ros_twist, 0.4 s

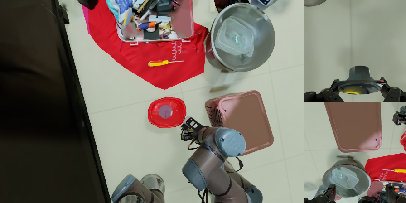R 371 -283 413, 49 -4 -87, 3 100 -3, 87. L 282 -62 50, -21 -1 -98, -2 100 0, 74. Camera 521 153 654, -6 -7 -100, -20 -98 8

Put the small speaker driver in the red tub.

right_twist: {linear: {x: 0.000, y: 0.000, z: 0.000}, angular: {x: 0.00, y: 0.00, z: 0.00}}
right_gripper: {position: 0.087}
left_twist: {linear: {x: 0.126, y: 0.106, z: 0.169}, angular: {x: 0.00, y: -0.43, z: -0.08}}
left_gripper: {position: 0.034}
